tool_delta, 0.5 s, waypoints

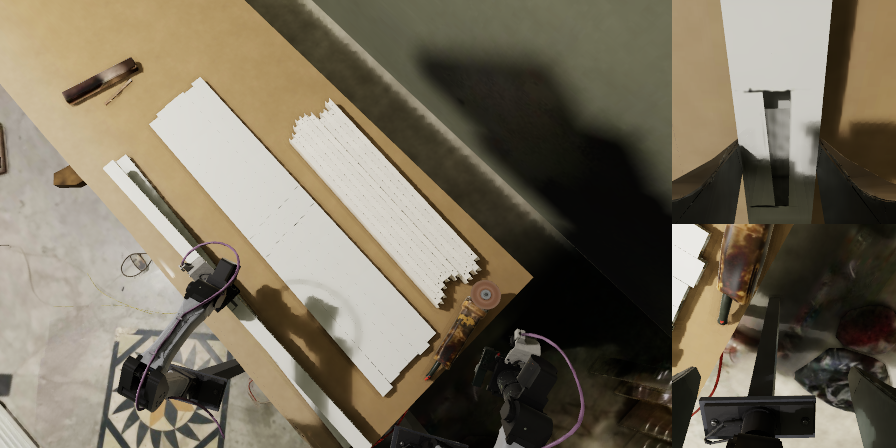R 388 1152 -114, 12 90 42, 96 0 -27, 87. L -347 1372 89, -20 96 19, 72 1 69, 41. Camera 1456, -1 97 22, 100 1 0

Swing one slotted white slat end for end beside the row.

R500500500 L546510328446528506459
